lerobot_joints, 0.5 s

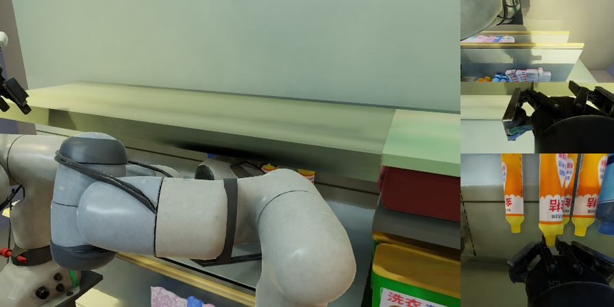R joints -60 -84 107 -151 29 206 68, 545 -62 243, 99 -11 -10, 11 99 -2, 28. L joints 19 -90 35 -155 22 95 30, 133 523 398, 47 0 -88, -3 100 -1, 88. Camera -440 -424 600, 84 43 -32, 46 -89 0
{"right_j1.pos": -59.9, "right_j2.pos": -84.3, "right_j3.pos": 107.3, "right_j4.pos": -150.7, "right_j5.pos": 29.1, "right_j6.pos": 206.0, "right_j7.pos": 68.0, "right_grip.pos": 32, "left_j1.pos": 19.0, "left_j2.pos": -89.9, "left_j3.pos": 34.6, "left_j4.pos": -155.3, "left_j5.pos": 21.9, "left_j6.pos": 94.6, "left_j7.pos": 29.6, "left_grip.pos": 100}

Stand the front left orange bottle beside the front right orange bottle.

{"right_j1.pos": -65.6, "right_j2.pos": -87.2, "right_j3.pos": 105.8, "right_j4.pos": -147.6, "right_j5.pos": 30.5, "right_j6.pos": 203.1, "right_j7.pos": 68.7, "right_grip.pos": 0, "left_j1.pos": 19.0, "left_j2.pos": -89.9, "left_j3.pos": 34.6, "left_j4.pos": -155.3, "left_j5.pos": 21.9, "left_j6.pos": 94.6, "left_j7.pos": 29.6, "left_grip.pos": 100}
